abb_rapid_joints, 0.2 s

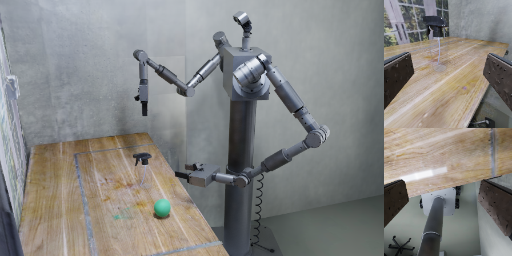R joints 156 -116 -71 -75 -8 129 19, 541 -104 290, 0 0 -100, 2 -100 0, 78. L joints 123 92 -57 -92 -5 -37 3, 356 288 120, 82 -57 -7, -57 -82 -1, 78. Torso joints 397. Base. Camera 424 1844 899, -7 -94 -34, -100 7 0
T_ROB_R: MoveAbsJ [156.3,-116.4,-70.5,-74.8,-8.4,128.6,19.0], vmax, fine, tool0;
T_ROB_R: g_MoveTo 78.0;
T_ROB_L: MoveAbsJ [122.7,91.9,-57.5,-91.7,-4.7,-37.2,3.3], vmax, fine, tool0;
T_ROB_L: g_MoveTo 77.8;
Set_torso [397.0];
Set_base [0.0,0.0,0.0];

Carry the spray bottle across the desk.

Set_base [9.2,0.7,-0.4];
